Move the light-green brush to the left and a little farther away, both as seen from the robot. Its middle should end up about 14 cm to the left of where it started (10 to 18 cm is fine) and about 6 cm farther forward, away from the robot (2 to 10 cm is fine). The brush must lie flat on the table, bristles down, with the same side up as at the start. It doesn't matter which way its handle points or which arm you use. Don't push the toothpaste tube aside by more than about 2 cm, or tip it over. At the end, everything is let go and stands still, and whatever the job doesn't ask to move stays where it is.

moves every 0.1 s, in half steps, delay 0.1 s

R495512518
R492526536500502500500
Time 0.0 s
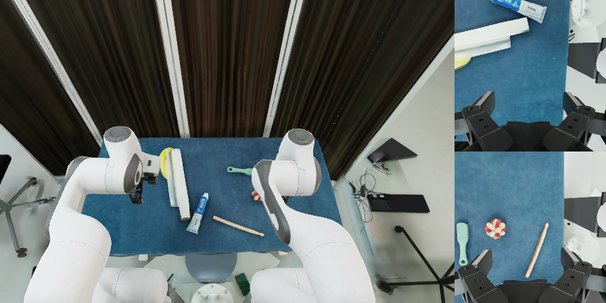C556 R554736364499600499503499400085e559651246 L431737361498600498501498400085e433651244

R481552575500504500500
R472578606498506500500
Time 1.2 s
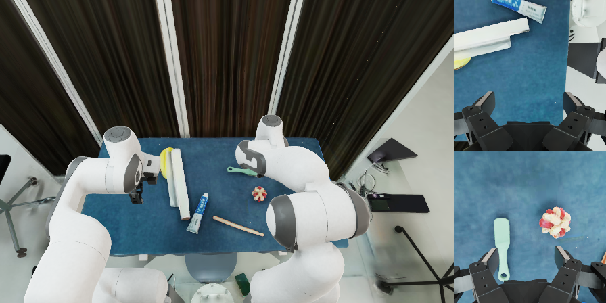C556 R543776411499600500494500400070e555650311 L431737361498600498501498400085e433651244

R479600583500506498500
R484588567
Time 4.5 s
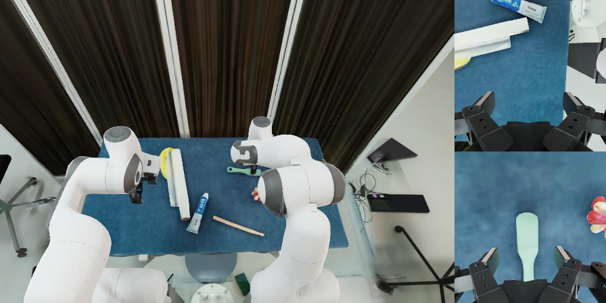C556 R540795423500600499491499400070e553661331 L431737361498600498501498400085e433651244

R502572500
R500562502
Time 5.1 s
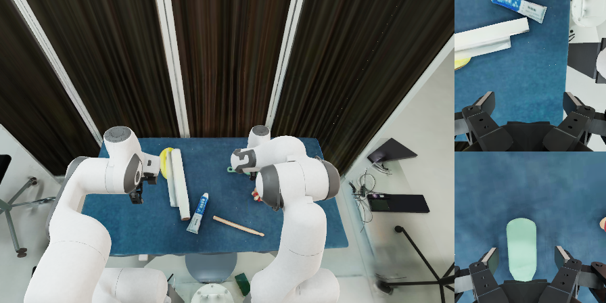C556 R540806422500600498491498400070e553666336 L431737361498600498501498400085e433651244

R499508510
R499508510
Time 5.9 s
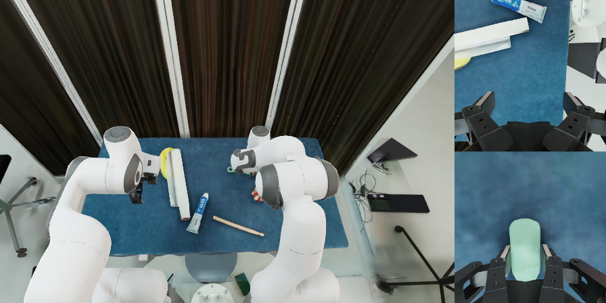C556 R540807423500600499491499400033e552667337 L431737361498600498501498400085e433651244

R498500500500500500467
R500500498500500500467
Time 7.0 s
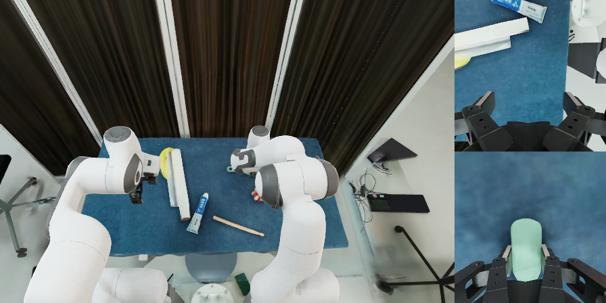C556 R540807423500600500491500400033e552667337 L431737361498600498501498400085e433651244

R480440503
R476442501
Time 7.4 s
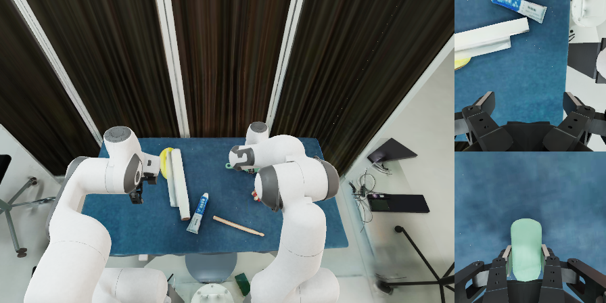C556 R537801426500600501492501400033e551665335 L431737361498600498501498400085e433651244

R497480490
R501484488
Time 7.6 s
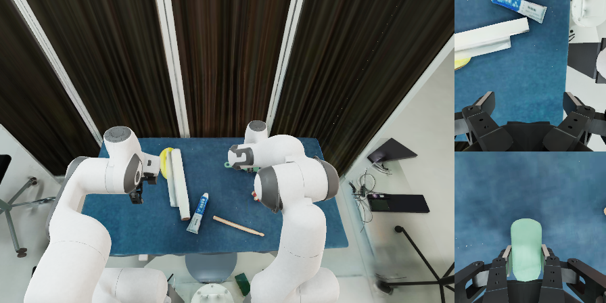C556 R536800426500600501492501400033e551664335 L431737361498600498501498400085e433651244

R501484490
R501484490
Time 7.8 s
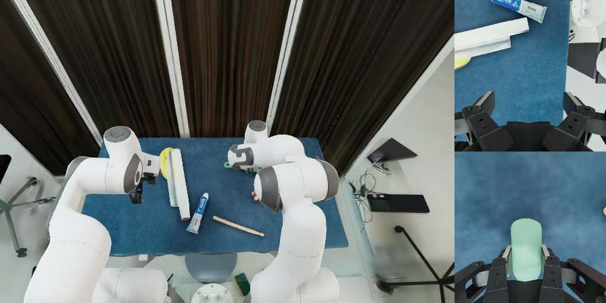C556 R536800425500600501492501400033e551664334 L431737361498600498501498400085e433651244

R500484492
R500486494
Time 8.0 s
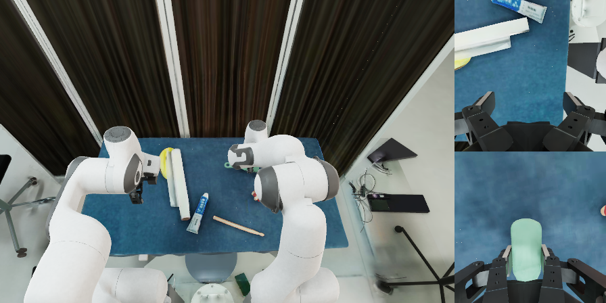C556 R537799425501600500492500400033e551664334 L431737361498600498501498400085e433651244

R498492496
R498498496
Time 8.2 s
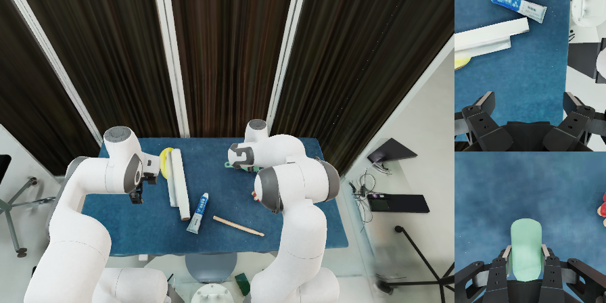C556 R537798425501600500491500400033e551663333 L431737361498600498501498400085e433651244

R498502496
R498504496
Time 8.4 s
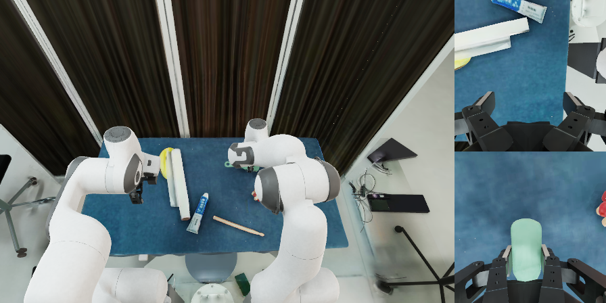C556 R537798425501600500491500400033e551663333 L431737361498600498501498400085e433651244

R500504496
R500504498
hold
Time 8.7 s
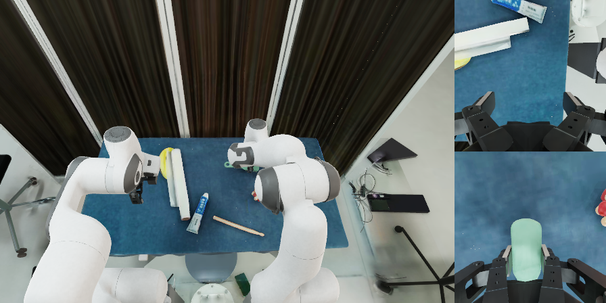C556 R536798424501600499491499400033e551663333 L431737361498600498501498400085e433651244

hold
hold
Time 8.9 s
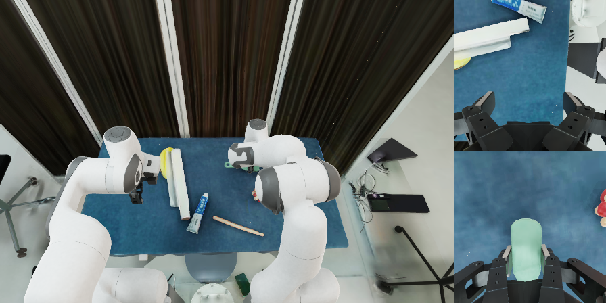C556 R537798424500600499491499400033e552663333 L431737361498600498501498400085e433651244

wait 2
R479502509
R461500516
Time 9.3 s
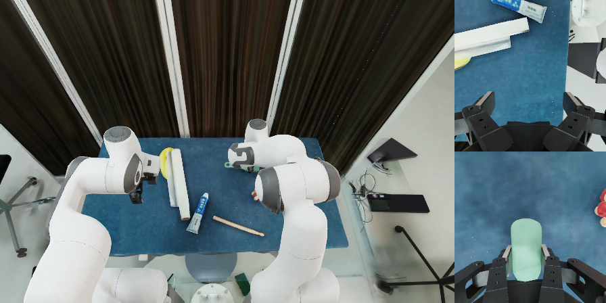C556 R536798424500600499491499400033e552663333 L431737361498600498501498400085e433651244

R426500530
R399500544
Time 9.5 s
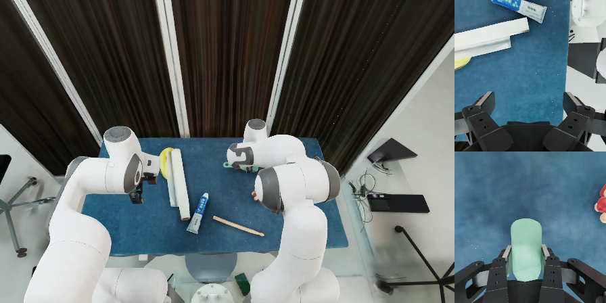C556 R533798424500600500491500400033e551663333 L431737361498600498501498400085e433651244

R383504551
R381510555
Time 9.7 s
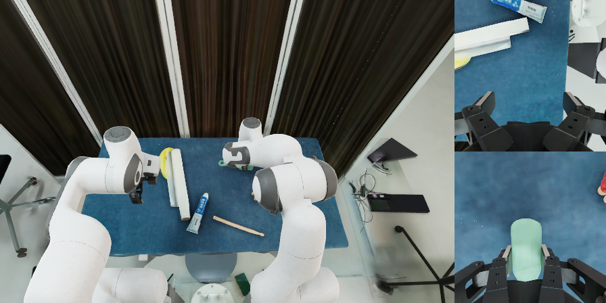C556 R525796427499600500491500400033e548664334 L431737361498600498501498400085e433651244

R393518554
R407524553
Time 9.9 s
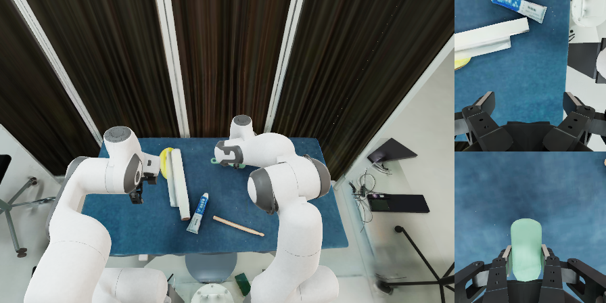C556 R515796429498600500491500400033e545667336 L431737361498600498501498400085e433651244

R429536548
R443544545
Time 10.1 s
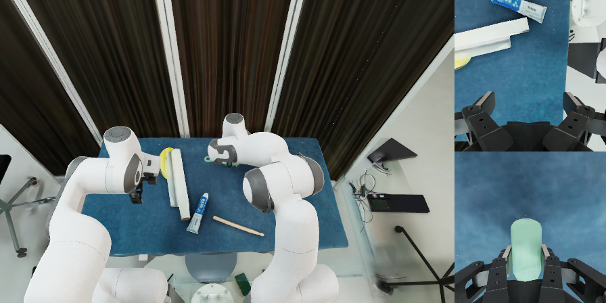C556 R509797432498600500491500400033e543669338 L431737361498600498501498400085e433651244

R466550534
R482550527
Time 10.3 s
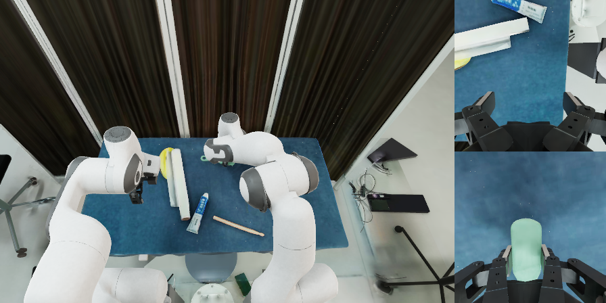C556 R505800433498600500491500400033e541672340 L431737361498600498501498400085e433651244

R495544522498500494490
R499534520500500494490
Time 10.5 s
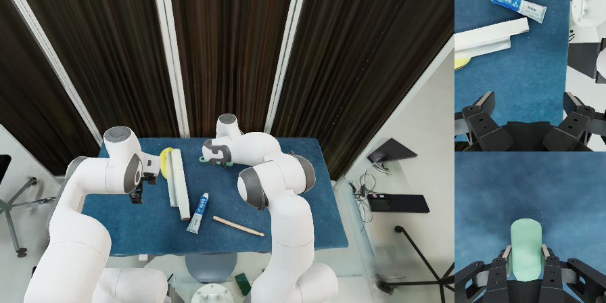C556 R505804433498600499491498400033e540675342 L431737361498600498501498400085e433651244

R499526520502500494490
R499520520502498494490
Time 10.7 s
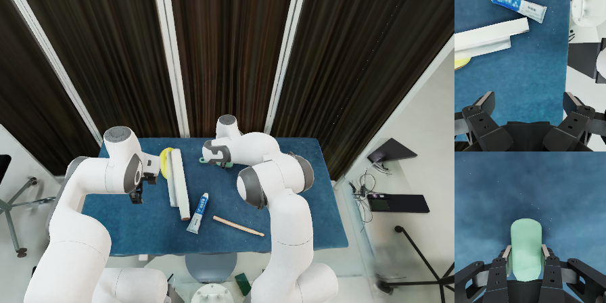C556 R505805433498600498490498400033e540676343 L431737361498600498501498400085e433651244

R499516520502498494490
R499516520504498494490
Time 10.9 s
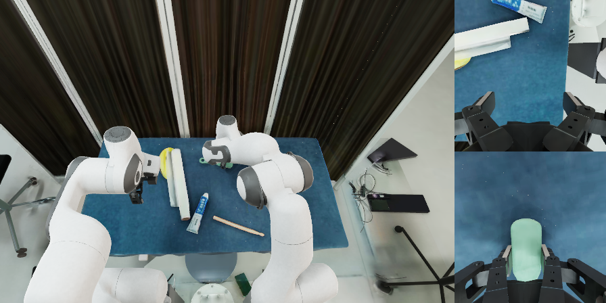C556 R505806434498600498490498401033e540676343 L431737361498600498501498400085e433651244

R501514520504498494490
R501512518504498494490
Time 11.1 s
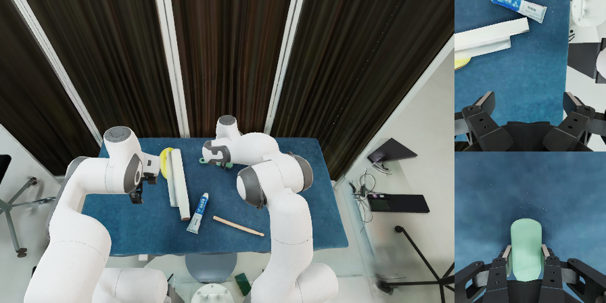C556 R505806434498600498490498401033e540676344 L431737361498600498501498400085e433651244

R501510520504498494490
R501510520504498494490
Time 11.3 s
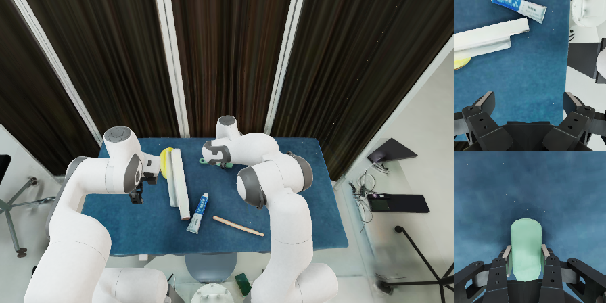C556 R505806433498600498490497401033e540677344 L431737361498600498501498400085e433651244

R501510520504498494490
R499510516
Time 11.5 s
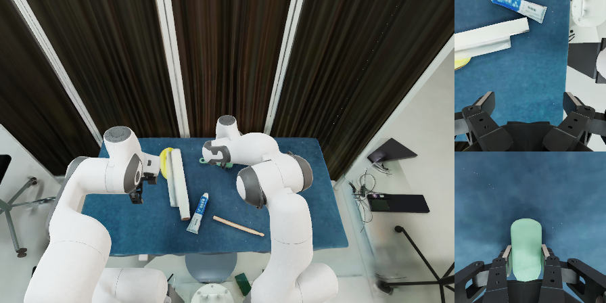C556 R505807434499600498491498400033e540677344 L431737361498600498501498400085e433651244

R497508512
R498504506
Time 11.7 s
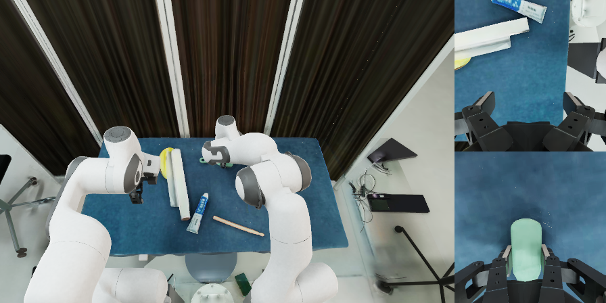C556 R505807436500600499491499400033e539678344 L431737361498600498501498400085e433651244

R500504504
R502504500
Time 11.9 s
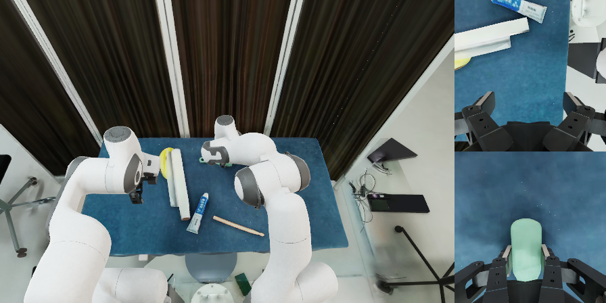C556 R504807436500600500491500400033e538678344 L431737361498600498501498400085e433651244

R502504498
R502504498
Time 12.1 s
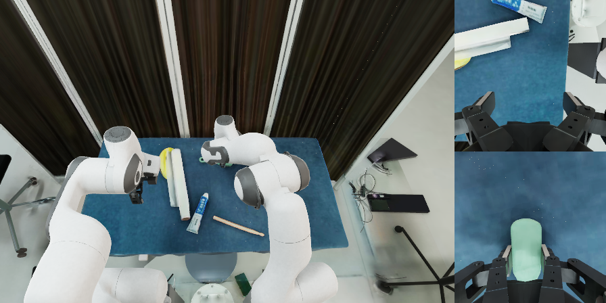C556 R504807436500600500491500400033e538678344 L431737361498600498501498400085e433651244

R502504498
R502504498
R502504498
R502504498
R502504498
R502504498498500500529
R502504498498500500529
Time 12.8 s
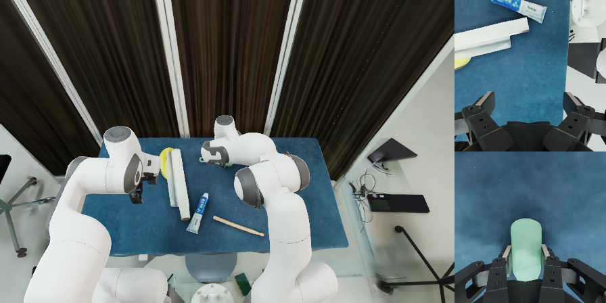C556 R504807436500600500491500400033e538678345 L431737361498600498501498400085e433651244

R502504498498500500529
R500498500500500500521
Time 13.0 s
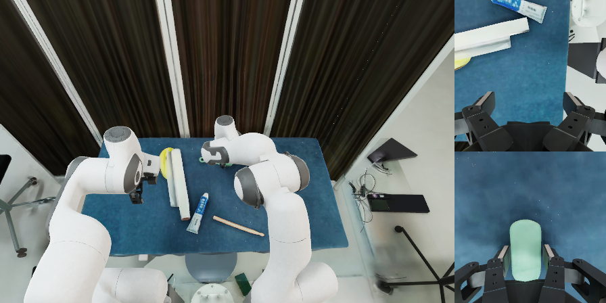C556 R505809436501600499491499400051e538679345 L431737361498600498501498400085e433651244

R498490502500500502512
R498488502
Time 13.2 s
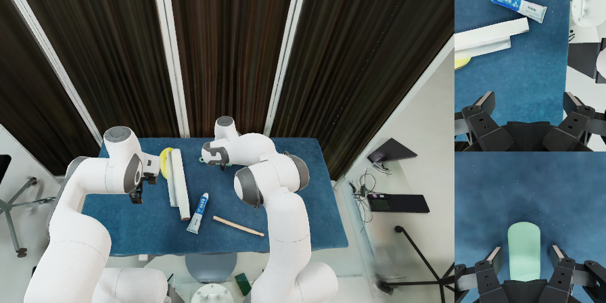C556 R505809436501600499491499400063e538679345 L431737361498600498501498400085e433651244

R498488502
R500490498
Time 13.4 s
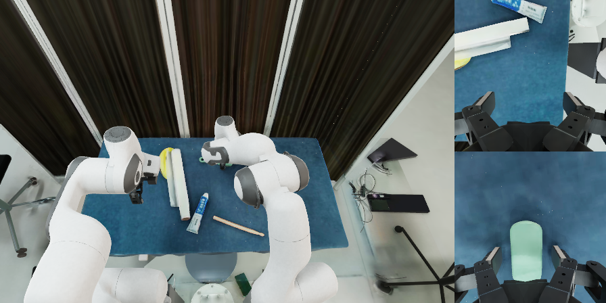C556 R505809436501600500491500400063e538679345 L431737361498600498501498400085e433651244

R500492496
R500494494
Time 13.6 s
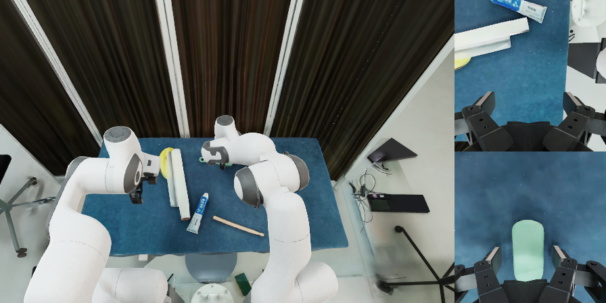C556 R504808437501600500491500400063e538679345 L431737361498600498501498400085e433651244

R500494494
R500494494
R500494492
R500480492
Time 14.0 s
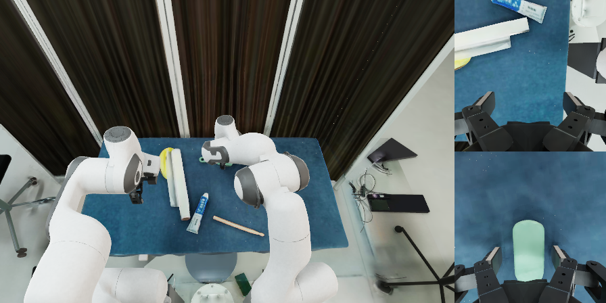C556 R505808437500600500491500400063e538679345 L431737361498600498501498400085e433651244

R500468492
R500438492
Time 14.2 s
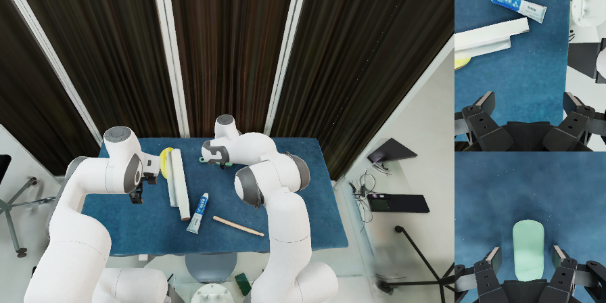C556 R505807437500600499491499400063e539678345 L431737361498600498501498400085e433651244

R500416492
R500392492500500500522
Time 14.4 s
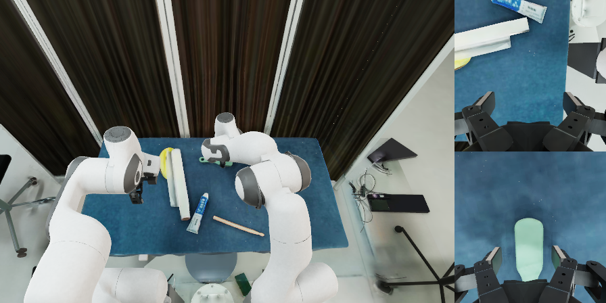C556 R505802437501600499491499400063e539676343 L431737361498600498501498400085e433651244

R501378490500500500522
R501396488500500500519
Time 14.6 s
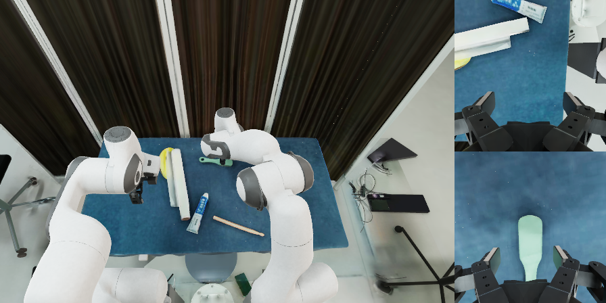C556 R504793438501600500491500400076e540672340 L431737361498600498501498400085e433651244

R501420486498500502509
R501460484
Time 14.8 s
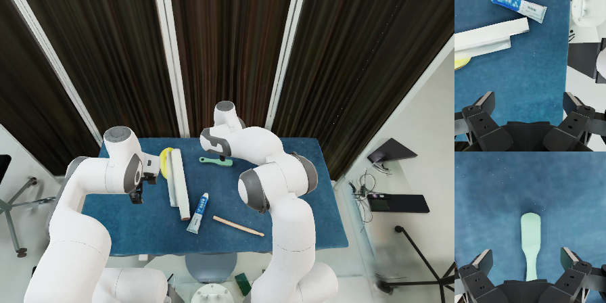C556 R504784438501600500491500400085e541669337 L431737361498600498501498400085e433651244

R501490486
R501508488
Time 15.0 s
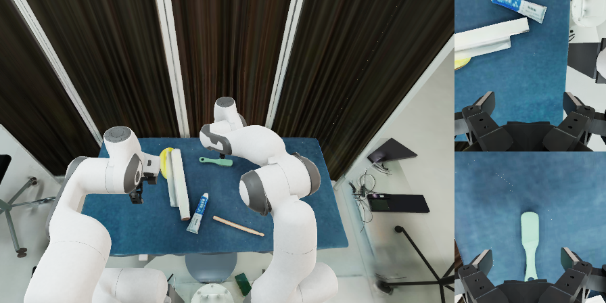C556 R505781437501600500490500400085e541667336 L431737361498600498501498400085e433651244

R501512488
R498510492
